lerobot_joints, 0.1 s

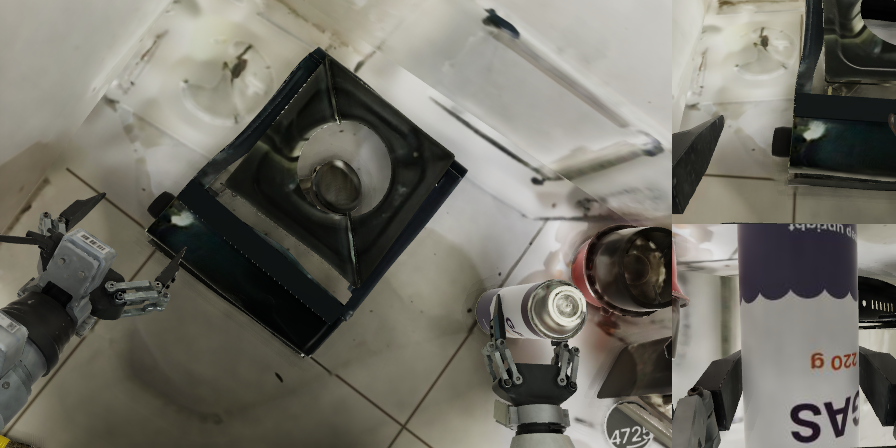R joints -67 39 -44 86 -142 -41 -46, 320 -265 112, 93 9 -36, -11 99 -2, 65. L joints 101 -57 -23 -113 -18 17 5, 334 189 179, 71 -32 -63, -41 -91 0, 101. Camera 289 53 869, 11 -9 -99, 17 -98 11
{"right_j1.pos": -67.5, "right_j2.pos": 38.5, "right_j3.pos": -44.1, "right_j4.pos": 86.3, "right_j5.pos": -142.2, "right_j6.pos": -41.2, "right_j7.pos": -45.6, "right_grip.pos": 64, "left_j1.pos": 101.2, "left_j2.pos": -57.0, "left_j3.pos": -22.8, "left_j4.pos": -113.0, "left_j5.pos": -17.9, "left_j6.pos": 17.3, "left_j7.pos": 4.6, "left_grip.pos": 99}

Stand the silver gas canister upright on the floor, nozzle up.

{"right_j1.pos": -76.6, "right_j2.pos": 44.3, "right_j3.pos": -28.6, "right_j4.pos": 80.9, "right_j5.pos": -145.1, "right_j6.pos": -41.6, "right_j7.pos": -36.8, "right_grip.pos": 23, "left_j1.pos": 101.2, "left_j2.pos": -57.0, "left_j3.pos": -22.8, "left_j4.pos": -113.0, "left_j5.pos": -17.9, "left_j6.pos": 17.3, "left_j7.pos": 4.6, "left_grip.pos": 100}
